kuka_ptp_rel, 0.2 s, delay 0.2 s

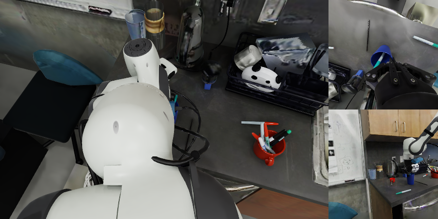R joints 8 -13 15 -149 -6 141 10, 421 153 95, 12 -7 -99, -25 96 -10, 6. Camera 14 -17 836, 47 17 -86, 31 -95 -2

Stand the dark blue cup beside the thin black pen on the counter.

PTP_REL {A1 0.00, A2 -0.03, A3 -0.02, A4 0.10, A5 0.00, A6 -0.04, A7 -0.01}
GRIP(2.6)
